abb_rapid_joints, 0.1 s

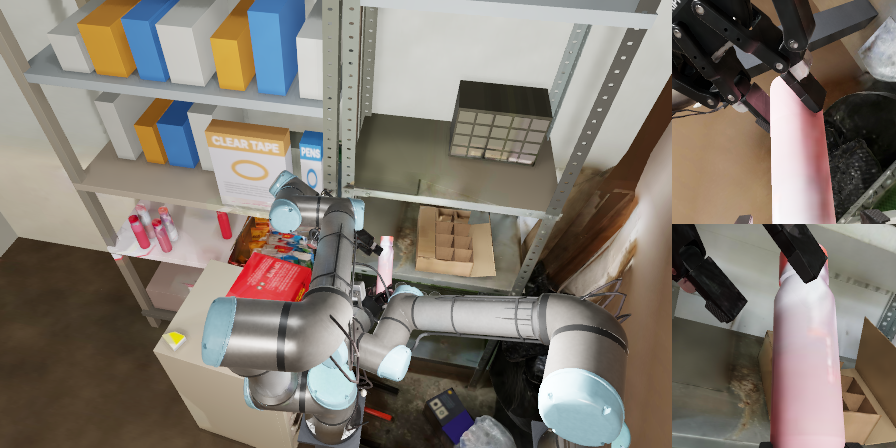R joints 164 -69 100 -115 -156 -104, 266 216 240, 87 -30 -40, -16 -93 34, 38. L joints 95 -102 116 -84 -144 50, 338 252 305, -12 -82 -56, 52 43 -74, 60. Camera -478 212 1297, 67 12 -74, 17 -98 0
T_ROB_R: MoveAbsJ [164.2,-69.1,100.3,-114.8,-156.4,-104.4], vmax, fine, tool0;
T_ROB_R: g_MoveTo 37.7;
T_ROB_L: MoveAbsJ [94.9,-102.4,115.8,-84.1,-143.9,50.4], vmax, fine, tool0;
T_ROB_L: g_MoveTo 59.7;

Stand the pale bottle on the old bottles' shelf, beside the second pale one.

T_ROB_R: g_MoveTo 18.3;
T_ROB_L: MoveAbsJ [90.3,-103.5,121.0,-94.5,-145.2,42.7], vmax, fine, tool0;
T_ROB_L: g_MoveTo 60.1;
